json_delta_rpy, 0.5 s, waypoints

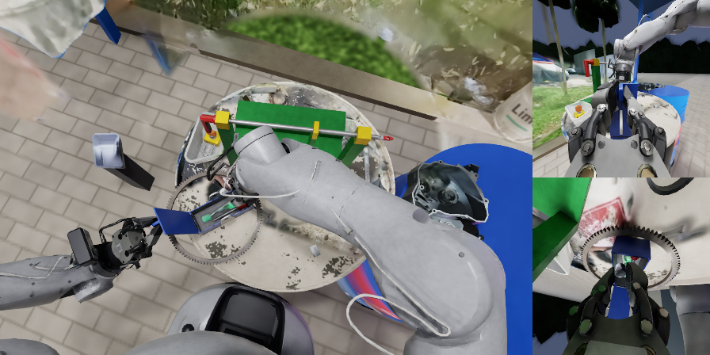R 383 115 65, -9 27 -96, -64 -75 -15, 18. L 250 233 182, 61 -62 49, -71 -70 0, 6. Camera 233 -4 805, 27 8 -96, 28 -96 0

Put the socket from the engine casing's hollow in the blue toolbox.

{"right": {"position": {"x": 1.0, "y": 0.4, "z": -7.4}, "rotation": {"roll": -0.1, "pitch": -0.2, "yaw": 0.0}, "grip": 0.00}, "left": {"position": {"x": 0.2, "y": 0.0, "z": 0.3}, "rotation": {"roll": 0.0, "pitch": -0.1, "yaw": 0.0}, "grip": 0.00}}
